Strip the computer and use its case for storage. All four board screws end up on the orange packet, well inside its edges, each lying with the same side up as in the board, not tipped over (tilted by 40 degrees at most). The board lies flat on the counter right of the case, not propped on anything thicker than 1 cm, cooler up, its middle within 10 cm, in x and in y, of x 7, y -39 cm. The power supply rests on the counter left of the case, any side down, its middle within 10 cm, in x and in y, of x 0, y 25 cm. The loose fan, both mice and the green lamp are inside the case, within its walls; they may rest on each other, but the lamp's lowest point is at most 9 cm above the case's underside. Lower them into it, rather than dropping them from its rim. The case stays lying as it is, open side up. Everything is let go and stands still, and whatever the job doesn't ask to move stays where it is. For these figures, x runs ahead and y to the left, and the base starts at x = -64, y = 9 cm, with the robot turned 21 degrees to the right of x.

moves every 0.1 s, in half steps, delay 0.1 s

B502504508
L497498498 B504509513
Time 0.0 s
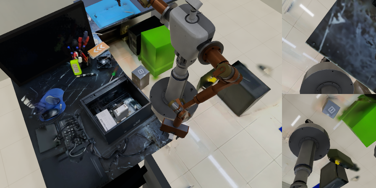C559 R460721587511599503524494597084e449684659 L544799348489599493405492531084e574800389 E500547

L497498498 B506513516
B507516519
B508517520
B508517520
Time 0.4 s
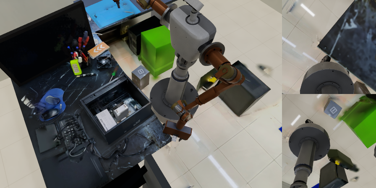C559 R459721580510599504521494598084e446684653 L549799344490599492405492529084e578801386 E500547

B508518520
B508518520
B508518520
B508517520
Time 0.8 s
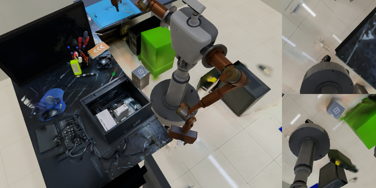C559 R457721570510599504517494598084e441684642 L556799337490599492404492525084e583801380 E500547

B508517520
B508517521
B508517521
B508517521
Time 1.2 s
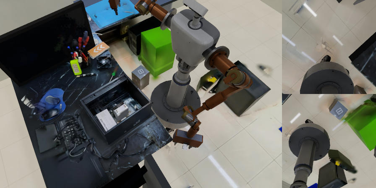C559 R455721560510599504514494599084e437684632 L564799331490599492403492521084e589801375 E500547

B508517520
B508517520
B508517520
B508517520
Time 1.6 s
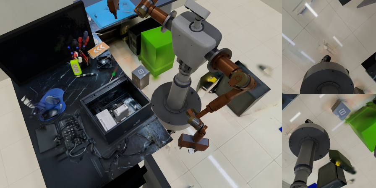C559 R454721550510599505510494599084e433684620 L571799325491599491402492518084e595801370 E500547

B508517520
B508517521
B508517521
B509517521
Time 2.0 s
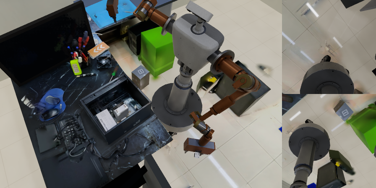C559 R453721539510599505506494600084e429684609 L579799320491599491401492514084e601801365 E500547

B509517520
B509517520
B508517520
B508517520
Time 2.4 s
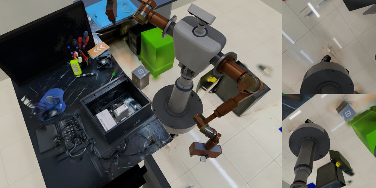C559 R453721529510599506502494600084e426684598 L587799314491599491401492510084e607801361 E500547

B508517520
B508517521
B508517520
B508517520
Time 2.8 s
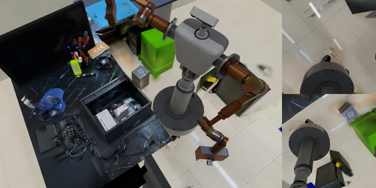C559 R453721519509599506498494600084e424684587 L595799309492599490401492506084e613801357 E500547

B508517520
B508517520
B508517521
B508517521
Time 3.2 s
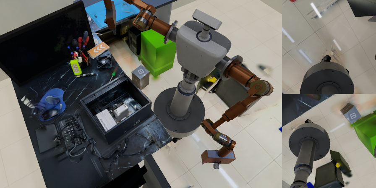C559 R453721509509599506495494600084e422684575 L603799305492599490400492503084e620801353 E500547

B508517521
B508517521
B509517520
B509517520
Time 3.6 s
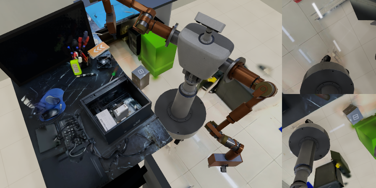C559 R454721498509599507491494599084e420684564 L612799300492599490400492499084e627801349 E500547

B509517520
B508517520
B506513515
B504508509
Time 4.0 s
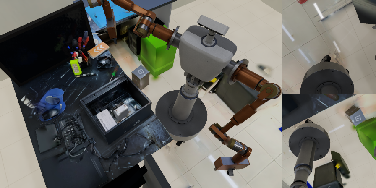C559 R455721488509599507487494599084e419684553 L621799296493599489400492495084e633801346 E500547

hold
hold
hold
hold
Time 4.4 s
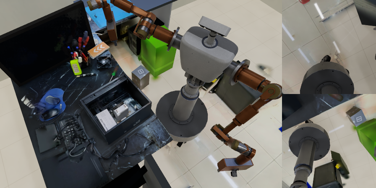C559 R456721485509599507485494599084e418683548 L624799295493599489401492493084e636801344 E500547

hold
R500506487500496500500
R501512474498492501500
R501522454497488502500
R500530437497484502500
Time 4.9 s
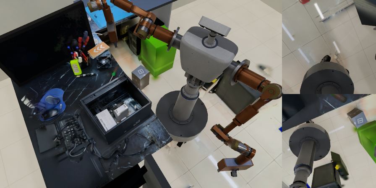C559 R456723480508600506481496598084e418680546 L624799295493599489401492493084e636801344 E500547

R501540419497478502500
R502548406498474504500
R500550400498472504500
R500550397496472505500
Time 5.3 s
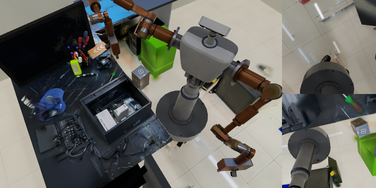C559 R457732462505600504464498593084e419667535 L623799295493599489401492494084e635801344 E500547

R501550396496472505500e511436399
R501550396497468502500e512446393
R503548395497472502500
R503546395498478504500
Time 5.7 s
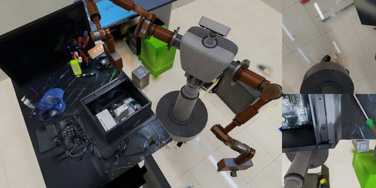C559 R457742439502600501444500583084e421655513 L623799295493599489401492494084e635801344 E500547

R502542390500488503500
R502540390
R503536395
R503532395
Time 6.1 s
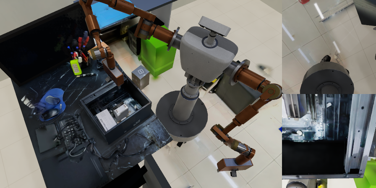C559 R457751415500600500438500579084e424653488 L623799295493599489401492494084e635801344 E500547

R504526409
R504522422
R503516445
R502512463
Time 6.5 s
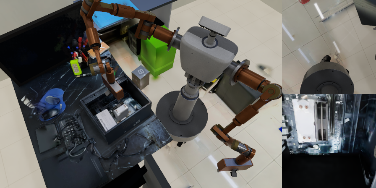C559 R458756396500600500438500578084e427655470 L624799295493599489401492493084e636801344 E500547

R502506483
R502502496
hold
hold
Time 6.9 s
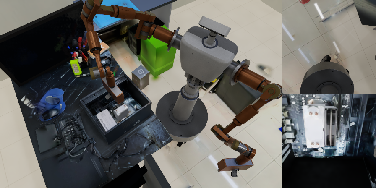C559 R458757392500600500438500578084e428657465 L624799295493599489401492493084e636801344 E500547

R504516502
R508532501
R517556502
R522574503
R521578504
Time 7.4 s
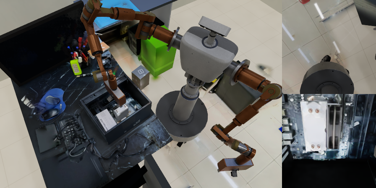C559 R461766392501600500438500578084e428659462 L624799295493599489401492493084e636801344 E500547

R520574503499500498500
R512566503
R505558504
R503556500
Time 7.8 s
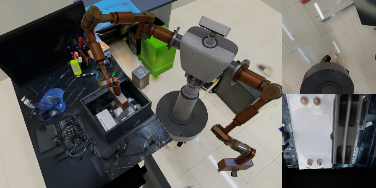C559 R464781393501600499438501578084e428665457 L624799295493599489401492493084e636801344 E500547

R502556499
R501548502
R501540502
R500520500500500500460
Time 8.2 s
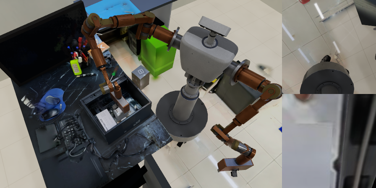C559 R464792393501600500438501578084e428670452 L624799295493599489401492493084e636801344 E500547

R500504500501500502460
R500500500501500502460
R500500500500500500460
R500500500500500500460
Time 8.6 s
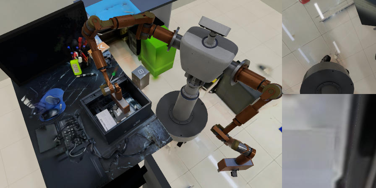C559 R465794393501600500438501578066e428672451 L624799295493599489401492493084e636801344 E500547

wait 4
R500496500
R500492500
R500490500
R500488500
R500480500
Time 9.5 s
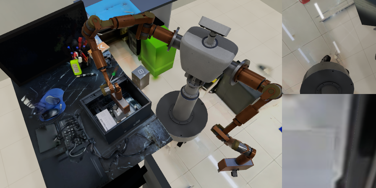C559 R464793393501600501438500578066e428671451 L624799295493599489401492493084e636801345 E500547

R499472498
R493456510
R484442522
R473432530
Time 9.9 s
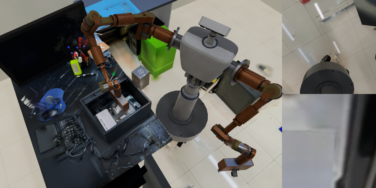C559 R463786395501600501438500578066e427667456 L624799295493599489401492493084e636801345 E500547

R469428536
R480410523
R493394508
R500384500
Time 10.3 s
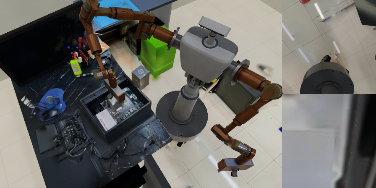C559 R458769402500600502437499578066e425659469 L624799295493599489401492493084e636801344 E500547

R500382497
R497382500
R494382502
R454414522
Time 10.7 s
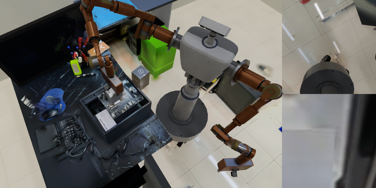C559 R457744402500600501438499578066e427652478 L624799295493599489401492493084e636801344 E500547

R420448543497498500490
R398476554
R393492558500498500490
R392500559
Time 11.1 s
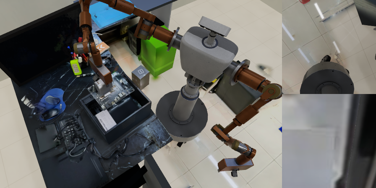C559 R440734411501600501436500577066e423652492 L624799295493599489401492493084e636801345 E500547

R393500558499498498490
R393498558
R392498559
R392500559500498500490
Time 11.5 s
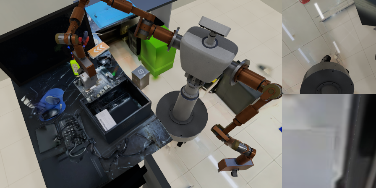C559 R416734423501600501435500576066e418659507 L624800295493599489401492493084e636801344 E500547

R392500559
R393506558500498500490
R393512558
R412542549
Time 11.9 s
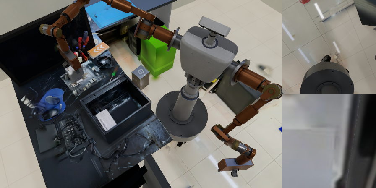C559 R392735436500600501433500574066e416664516 L624800295493599489401492493084e636801344 E500547

R426572541497500500490
R455596526
R481608512
R496612505
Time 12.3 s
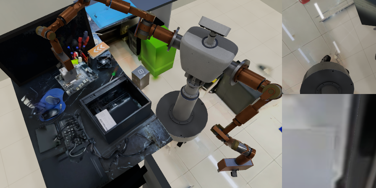C559 R378752444500600500433500574066e414670519 L624800295493599489401492493084e636801344 E500547

R500614503
R503614500
R503612500
R501594502
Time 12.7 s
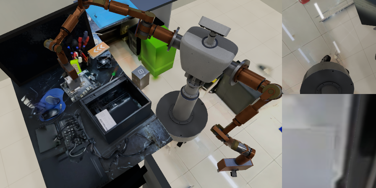C559 R378777444501600500433501574066e411674516 L624800295493599489401492493084e636801344 E500547

R501580502
R503558500
R502540499
R502530499
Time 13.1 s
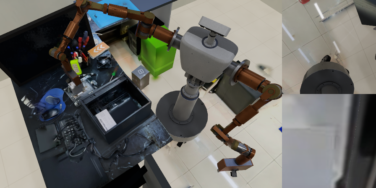C559 R378792445501600500433500574066e409678511 L624800295493599489401492493084e636801344 E500547

R502528499
R499514498
hold
hold
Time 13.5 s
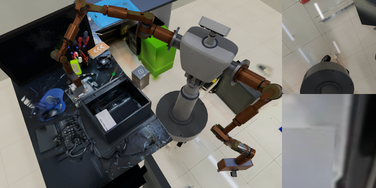C559 R378797445501600500433501574066e409680509 L624800295493599489401492493084e636801344 E500547

hold
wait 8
R502500499500500500519
R502500499500500500519
R500500500500500500511
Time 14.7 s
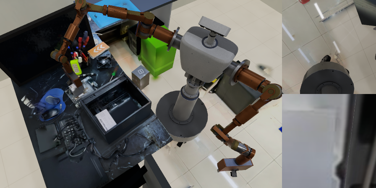C559 R378797444501600500433501574079e409680509 L624800295493599489401492493084e636801344 E500547

hold
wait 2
R500484500
R500468500
R500450500
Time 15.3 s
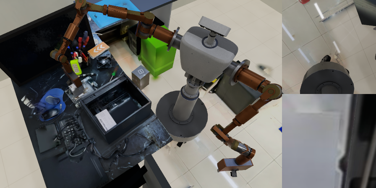C559 R378794444501600500433501574085e409679510 L624800295493599489401492493084e636801344 E500547

R500436500
R499424498
R499418498
R502402493
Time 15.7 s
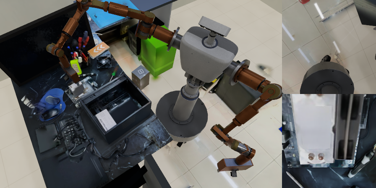C559 R378780444501600500433501574085e411675514 L624800295493599489401492493084e636801344 E500547

R507388490
R534410462500482500500
R556434435498466501500
R571468421498456501500
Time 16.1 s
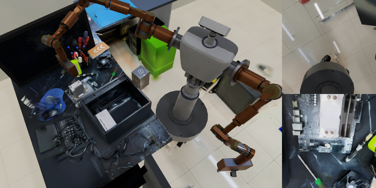C559 R383760439501600500427501568085e413670515 L623800295493599489400492494084e635801344 E500547

R580492414500450500500
R583504411500450500500
R581508411500452500500
R582508413501452502500
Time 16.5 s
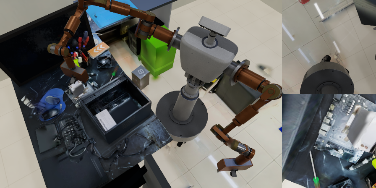C559 R400758421501600500407501537085e414667502 L623800295493599489400492494084e635801344 E500547

R582508413501452502500
R583508411500452500500
R583510411500454500500
R582510413500454500500
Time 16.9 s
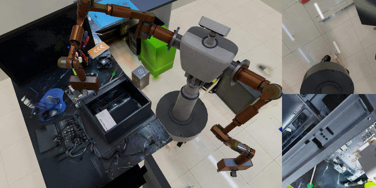C559 R418760402500600500400500501085e417666484 L623800295493599489401492494084e635801344 E500547

R583508414500452500500
R583508414500452500500
R581508415500454500500
R570508427501462502500
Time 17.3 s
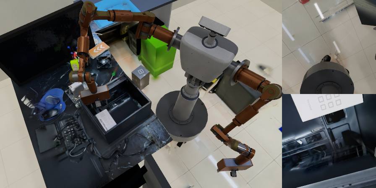C559 R436761383500600499406500465085e423667465 L623800295493599489401492494084e635801344 E500547

R558508438501468502500
R543506457500476500500
R528502471500484500500
R514500485500492500500
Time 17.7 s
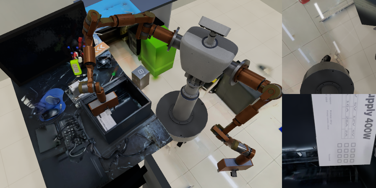C559 R447762371500600500416500445085e429670452 L624800295493599489401492493084e636801344 E500547

R505500496
hold
hold
R498516497
R496532491
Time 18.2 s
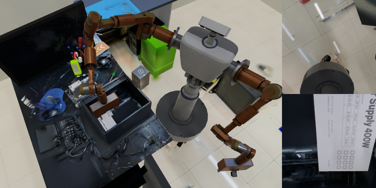C559 R448763370500600500417500444085e430671449 L624800295493599489401492493084e636801344 E500547

R496538491503498500500
R496540491
R498530494
R500520500
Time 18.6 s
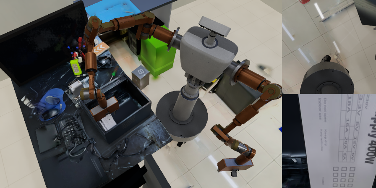C559 R447771368500600501418501443085e430674446 L624800295493599489401492493084e636801344 E500547

R503514500
R504510502
R508506507
R512504509
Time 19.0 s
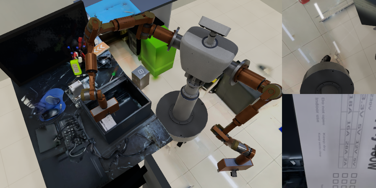C559 R447772368500600500417500444085e430675446 L623799295493599489401492494084e636801344 E500547

R513504510
R513504510
R513504510
R513504510
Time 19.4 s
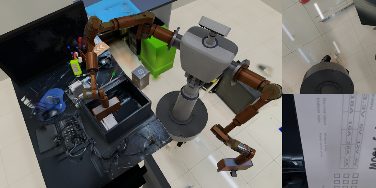C559 R449772369500600499418499443085e430674447 L623799295493599489401492494084e635800344 E500547

R513504510
R513504510
R511504512
R513504510
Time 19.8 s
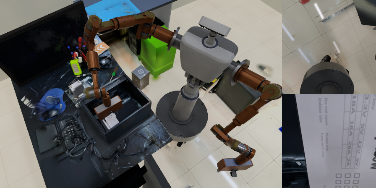C559 R452772371500600499418499443085e430673448 L623799295493599489401492494084e635800344 E500547

R509496508
R505488506
R489478496
R471472485
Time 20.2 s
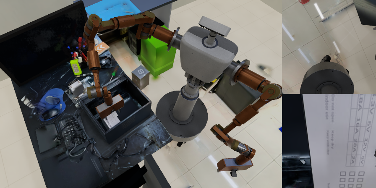C559 R454772373500600501418501443085e430673449 L623799295493599489401492494084e635800344 E500547

R467476480
R470484483
R483494490
R496500498
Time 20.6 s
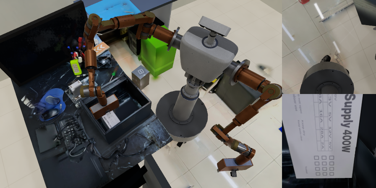C559 R447767369500600501418500443085e430672448 L623799295493599489401492494084e635800344 E500547

hold
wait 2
R506512498505498494500
R513522498509496486500
R512526499508496487500
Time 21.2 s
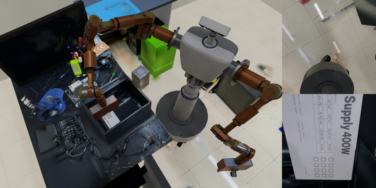C559 R448768369503600503418504442085e430674447 L623799295493599489401492494084e635800344 E500547

R509528498506498491500
R508522501
R508516504
R506514505498500504500
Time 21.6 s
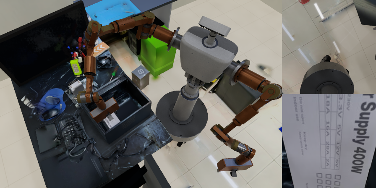C559 R450773369509599507420511441085e430679445 L623799295493599489401492494084e635800344 E500547

R505514504494500509500
R502518503493500510500
R502522503491500512500
R501526502495500506500
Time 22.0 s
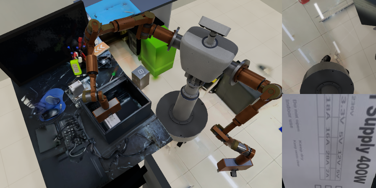C559 R451776369502600501419503441085e430677446 L623799295493599489401492494084e635800344 E500547

R501528502
R501518502500500500460
R501504502500500500460
R500502500500500500460
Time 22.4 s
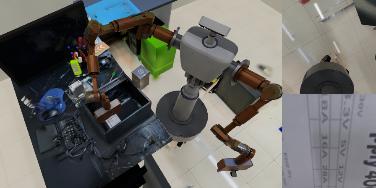C559 R450780370500600500419500441081e429678446 L623799295493599489401492494084e635800344 E500547

R502502499500500500460
R503502500502500499460
hold
hold
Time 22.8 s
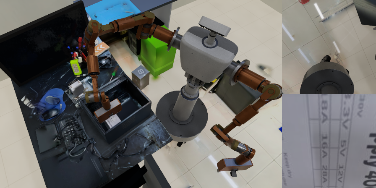C559 R450780370500600500419500441081e429678446 L623799295493599489401492494084e635800344 E500547

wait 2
R509496508
R519492515
R535494529
R545498536
